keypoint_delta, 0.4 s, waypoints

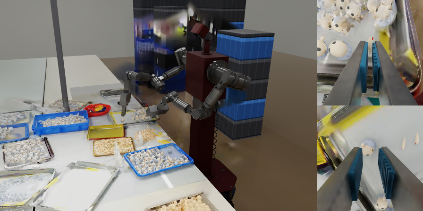R -258 774 1939, -16 98 -7, 15 10 98, 18. L -48 807 1972, -31 67 67, 91 2 41, 5. Camera 839, 0 34 94, 100 0 0

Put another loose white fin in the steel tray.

R500500500501501504499500496 L500497499510499506489499496
